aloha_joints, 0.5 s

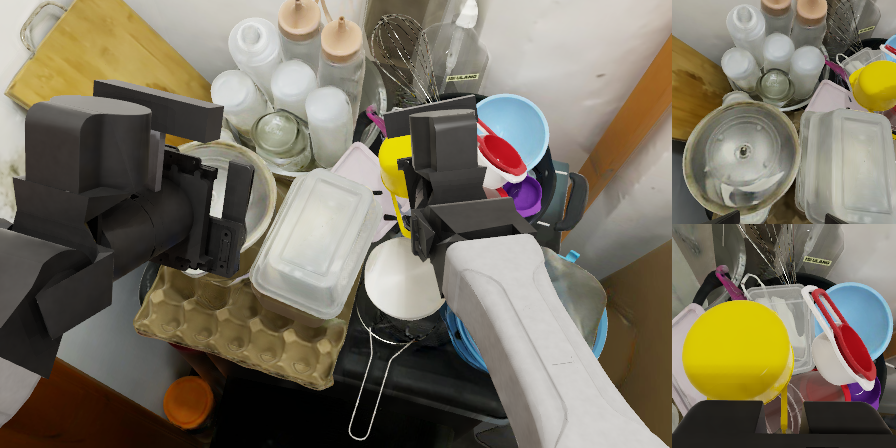R joints 23 114 92 -22 14 -7, 492 -36 178, 74 5 -67, 30 -92 25, 2. L joints -1 71 72 -42 0 1, 332 199 283, 75 0 -67, -2 -100 -1, 73. Camera 125 -6 729, 48 15 -86, 28 -96 -1
[-0.010, 1.243, 1.251, -0.739, -0.004, 0.017, 0.99, 0.407, 1.981, 1.598, -0.382, 0.252, -0.116, 0.03]

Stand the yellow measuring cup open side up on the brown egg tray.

[-0.010, 1.243, 1.251, -0.739, -0.004, 0.017, 1.00, 0.341, 1.818, 1.628, -0.478, 0.002, 0.034, 0.00]
